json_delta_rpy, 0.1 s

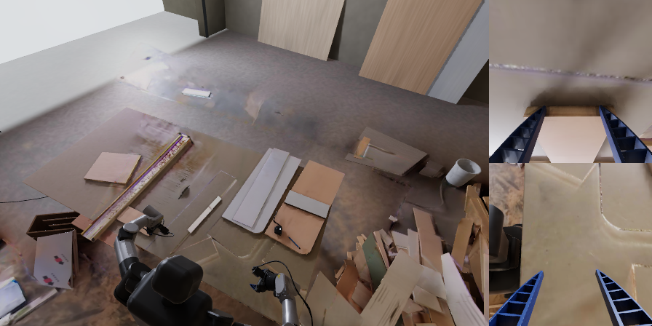R 350 -230 117, 6 64 -77, 100 -9 1, 72. L 368 574 21, -1 29 -96, -100 -2 1, 71. Camera -96 -379 1641, 61 30 -74, 44 -90 0

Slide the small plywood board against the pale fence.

{"left": {"position": {"x": 0.4, "y": 2.4, "z": 0.0}}}
